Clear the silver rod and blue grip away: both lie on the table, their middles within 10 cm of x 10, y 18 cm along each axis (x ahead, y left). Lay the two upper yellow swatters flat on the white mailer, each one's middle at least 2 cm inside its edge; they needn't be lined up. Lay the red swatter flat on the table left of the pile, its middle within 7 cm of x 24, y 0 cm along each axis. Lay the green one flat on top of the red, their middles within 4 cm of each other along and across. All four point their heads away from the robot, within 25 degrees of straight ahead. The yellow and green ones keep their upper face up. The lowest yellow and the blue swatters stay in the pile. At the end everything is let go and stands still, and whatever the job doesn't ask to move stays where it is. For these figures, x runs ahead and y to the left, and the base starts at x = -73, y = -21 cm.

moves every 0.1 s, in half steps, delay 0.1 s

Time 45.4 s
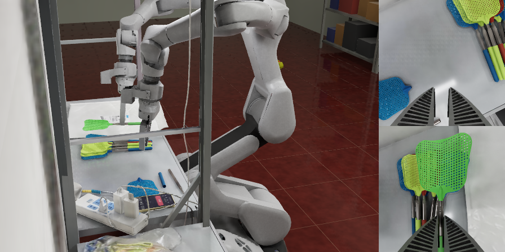C523 R430686690494595468487531594007e472590790 L456683629486599503518500598024e523549592 E500530

R483484630504496501494 L458508565501486498500
R483484630504496501494 L443514590501482498500
R482486632504496501494 L434516606499478498500
R484486635506496502494 L429518615499478498500
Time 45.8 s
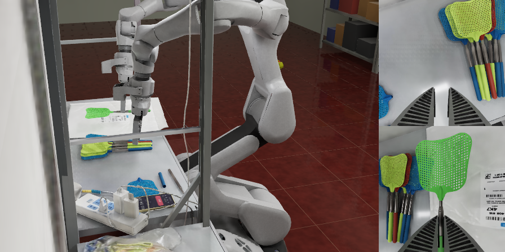C523 R427682715495595470483528594007e480588802 L447684643487599503505498600024e512551602 E500530

R484486635506496502494 L430520617499478496500
R483486630504496501494 L446530593499482496500
R481484630504496501494 L460536572501488498500
R485486608 L481538538
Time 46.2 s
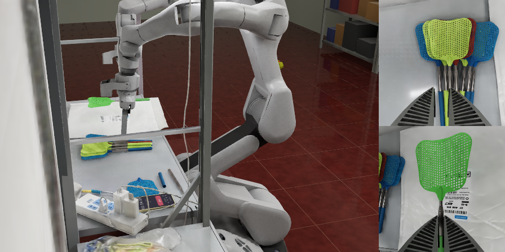C523 R425680737495596472480526594007e487587809 L434687662489599501491498600024e500555620 E500530

R489488586504498501494 L494538515
R493492560 L501524502
R494496544 L502512499
R495498524 L501504498
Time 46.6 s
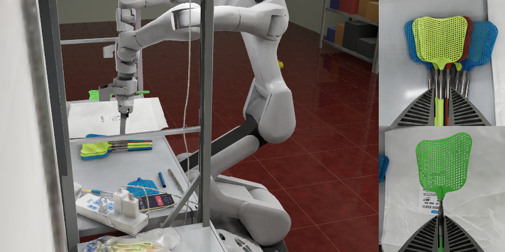C523 R423677756495596474478524594007e491586812 L432693667489599501488497599024e497561625 E500530

R499500512e502490501
R500502506e500490500
R489494503
R493498502
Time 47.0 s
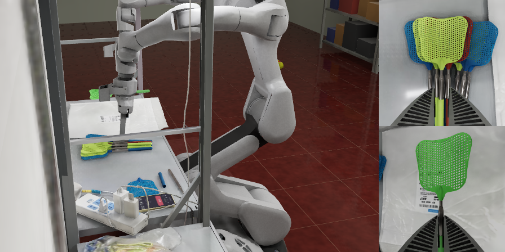C523 R423677757496596474478525594007e491585812 L432693667489599501488498599024e497561625 E500530

R498504506
R499502504
hold
hold
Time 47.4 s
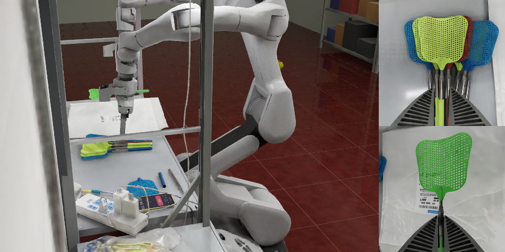C523 R423677758495597474478524594007e491585812 L432693667489599501489498599024e497561625 E500530

hold
L498504499500500500487
L498508499500502500487
L499510498500502500494
L501510498
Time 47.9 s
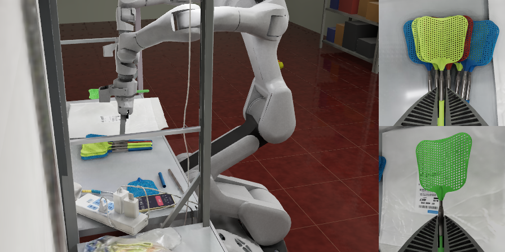C523 R423677758495597474478524595007e491585812 L432694667489599501489498599011e496562625 E500530

L501506498
L500506500
L498506499
L499508498
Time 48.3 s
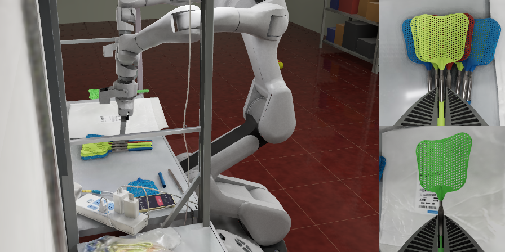C523 R423677758495597474478524595007e491585812 L432696667489599501490498599011e496563626 E500530

L499508498
L500510500
L500506500
L498506499
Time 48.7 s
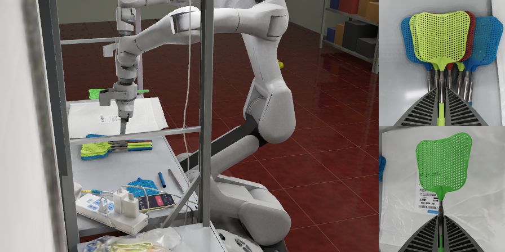C523 R423677758495597475478524595007e491585812 L432697667489599501490498599011e496564626 E500530

L496508499
L498506499
L498506499
L496508499
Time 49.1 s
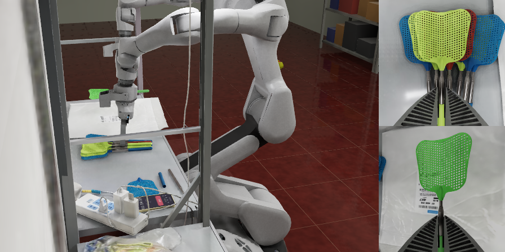C523 R423677758495597475478524595007e491585812 L432699667489599501490498599011e496565626 E500530

L496506499
hold
hold
hold
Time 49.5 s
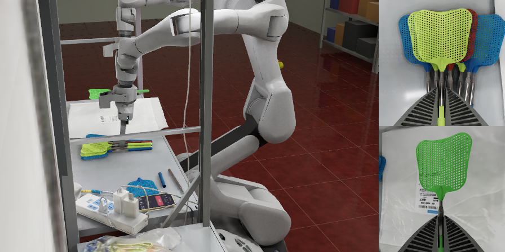C523 R423677758495597475478524595007e491585812 L431700667489599501490498599011e495565627 E500530

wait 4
L502500499498500499489
L501500498498500499489
L500500500500500500493
L502500501500500500493
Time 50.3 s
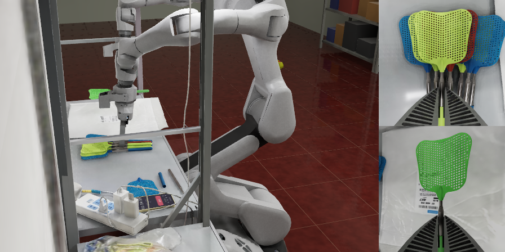C523 R423677758495597475478524595007e491585812 L431700667489599501490498599007e495565627 E500530

L502500501500500500493
L500494500
L500486500
L500472500
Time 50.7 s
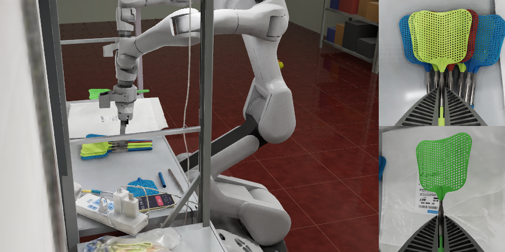C523 R423677758495597475478524595007e491585812 L431699666489599501490498599007e496565627 E500530

L499460502
L499450504
L499444504
L498462501
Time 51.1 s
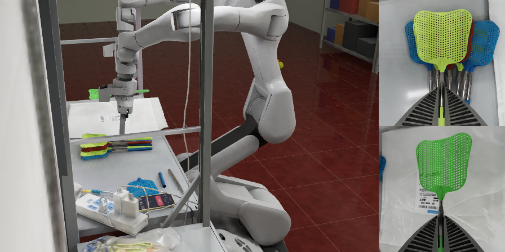C523 R423677758495597475478524595007e491585812 L432693666489599500490498599007e496561626 E500530

L498484501
L501496502
L503496503
L503496503
L501496502
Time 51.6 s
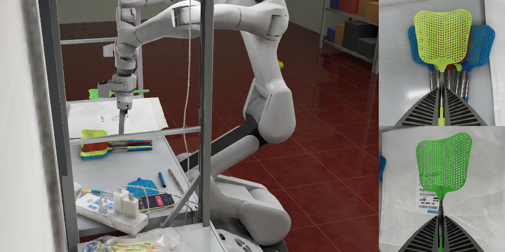C523 R423677758495597475478524595007e491585812 L431689666489599500490498599007e497559625 E500530

hold
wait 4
L501502513
L500502521
L498504551504500501493
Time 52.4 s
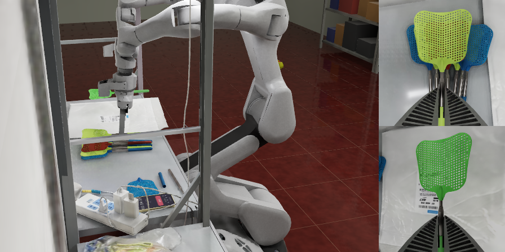C523 R423677758495597475478524595007e491585812 L432688668489599501490498599007e497559626 E500530

L497506576506500502493
L498510608507502504493
L496512628509502505493
L500512637510502503493e484544556
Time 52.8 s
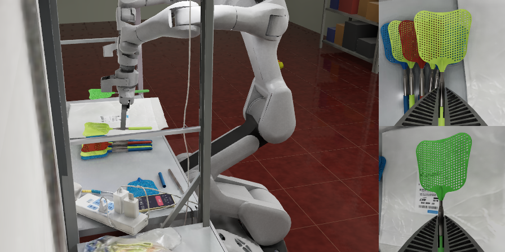C523 R423677758495597475478524595007e491585812 L431689682487599504491495599007e495560631 E500530

L500514637510502503493e487550559
L502530615506502502493
L500536600505502504493
L500540558e498548535
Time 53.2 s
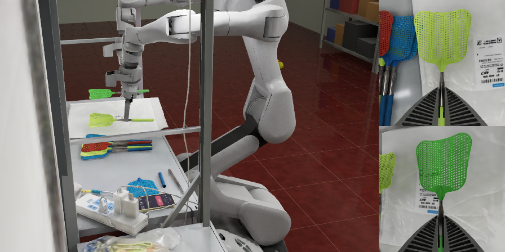C523 R423677758495597475478524595007e491585812 L430691711485598512492487599007e493569644 E500530

L500544523e499546512
L502542499
L502528501
L500516500
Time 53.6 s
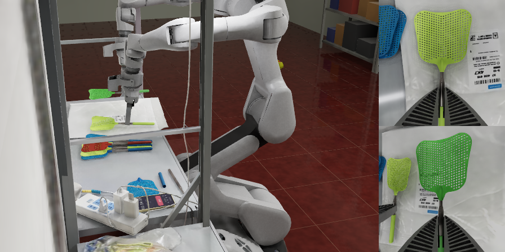C523 R423677758495597475478524595007e491585812 L431698716485598513493486599007e493575648 E500530

L498508499
L496504499
L496504499
L498504499
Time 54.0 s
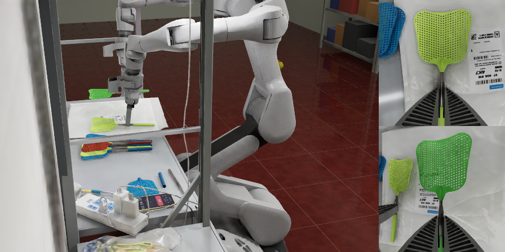C523 R423677758495597475478524595007e491585812 L431699716485598513492486599007e493576649 E500530

L498504499
hold
hold
hold
